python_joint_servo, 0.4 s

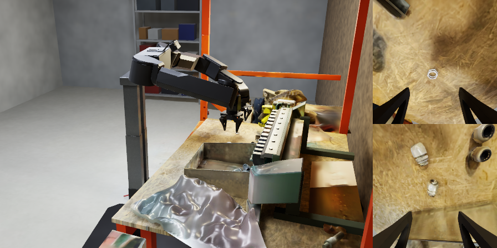R joints -77 6 105 -90 -81 -16 75, 493 56 137, -1 -4 -100, 94 -34 1, 63. L joints 64 -54 -88 83 66 -26 -68, 538 321 102, -1 0 -100, -86 -52 1, 68. Torso joints 37. Base. Camera 534 -1683 797, -15 93 -34, 99 16 0
right.servo_j([-1.337, 0.107, 1.837, -1.562, -1.409, -0.286, 1.312])
right.gripper.move(0.063)
left.servo_j([1.111, -0.939, -1.529, 1.447, 1.158, -0.454, -1.181])
left.gripper.move(0.068)
torso.move(0.037)
base.move(0.000, 0.000, 0.000)

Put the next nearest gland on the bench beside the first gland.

right.servo_j([-1.334, 0.104, 1.839, -1.567, -1.411, -0.287, 1.312])
right.gripper.move(0.064)
left.gripper.move(0.070)
base.move(0.000, 0.000, 0.001)
